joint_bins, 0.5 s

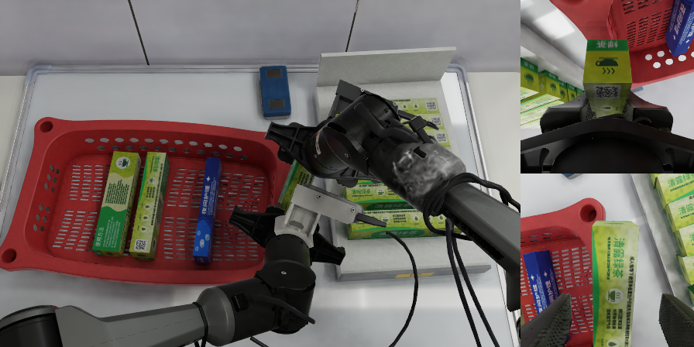R joints 40 98 -81 -10 58 62, 346 -86 198, 32 12 -94, -34 -91 -23, 63. L joints -68 109 -74 54 51 -77, 283 -49 145, 70 -8 -71, 33 92 22, 27. Camera 7 0 868, 43 -1 -90, -3 -100 0

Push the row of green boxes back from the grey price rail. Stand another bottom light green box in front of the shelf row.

126 141 138 126 105 130 161 128 128 128 128 128 128 26
